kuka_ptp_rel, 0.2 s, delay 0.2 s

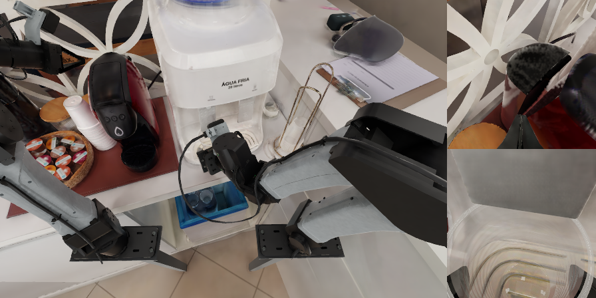R joints 51 81 14 38 19 10, 254 -7 74, 78 43 -45, 49 -87 1, 75. L joints 33 101 92 -52 50 46, 415 343 252, 68 -47 -56, -50 -86 11, 0. Camera -89 -38 571, 55 -1 -83, -1 -100 0

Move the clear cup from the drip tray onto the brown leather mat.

R: PTP_REL {A1 -0.30, A2 0.76, A3 0.34, A4 0.47, A5 -0.24, A6 -0.13}
R: GRIP(76.1)
L: PTP_REL {A1 0.69, A2 -0.70, A3 -0.24, A4 -0.63, A5 -0.03, A6 0.08}
